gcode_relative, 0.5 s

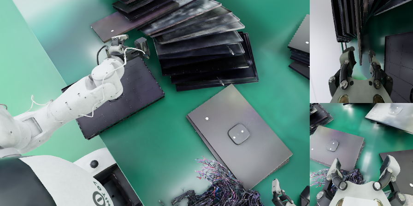R 564 -327 181, 79 24 -56, 30 -96 1, 120. L 428 453 158, 61 65 -45, -9 -51 -86, 38. Camera 251 -13 908, 17 24 -96, 81 -58 0

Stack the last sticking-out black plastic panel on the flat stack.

T2 G91 G1 X3.1 Y14.6 Z-2.1 A-0.2 B0.1 C2.8 S37.6
